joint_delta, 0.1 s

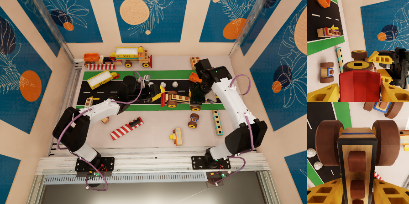R joints 16 85 88 -81 -11 110, 268 -198 211, 13 24 -96, -99 8 -11, 31. L joints -36 92 55 22 41 -69, 307 -46 220, 22 -95 -20, -14 -24 96, 43. Camera -166 -1 943, 50 -1 -87, -1 -100 0

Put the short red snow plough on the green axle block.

R506500501501496502469 L503514487518507502457
